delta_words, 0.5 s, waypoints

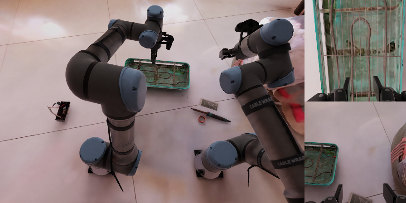R 363 605 578, 0 86 50, 100 1 -1, 64. L 20 802 739, 0 100 0, -10 0 -100, 38. Camera 985, 1 87 49, 100 -1 0

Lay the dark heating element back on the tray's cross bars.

R left 1 tipaway 0 close 1 L up 52 tipaway 0 open 1
